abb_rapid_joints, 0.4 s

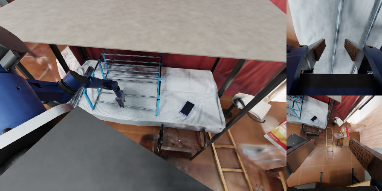R joints 79 -2 -109 112 128 14, 285 -444 947, 54 0 -84, 47 -83 30, 75. L joints 53 85 2 52 -27 83, 497 530 71, 22 7 -97, 87 45 23, 47. Torso joints 130. Base. Head 31 52. Camera 14 31 1055, 52 32 -79, 52 -85 0
T_ROB_R: MoveAbsJ [78.8,-2.3,-109.0,112.0,127.6,14.4], vmax, fine, tool0;
T_ROB_R: g_MoveTo 75.2;
T_ROB_L: MoveAbsJ [53.5,84.7,2.0,52.2,-26.7,82.9], vmax, fine, tool0;
T_ROB_L: g_MoveTo 46.7;
Set_torso [129.6];
Set_base [0.0,0.0,0.0];
Set_head [31.4,52.1];

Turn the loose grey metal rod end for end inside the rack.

T_ROB_R: MoveAbsJ [79.1,-1.2,-107.6,112.0,128.0,14.1], vmax, fine, tool0;
T_ROB_L: MoveAbsJ [53.0,85.3,3.1,52.5,-27.6,84.7], vmax, fine, tool0;
T_ROB_L: g_MoveTo 45.8;
Set_torso [123.3];
Set_head [31.3,52.1];
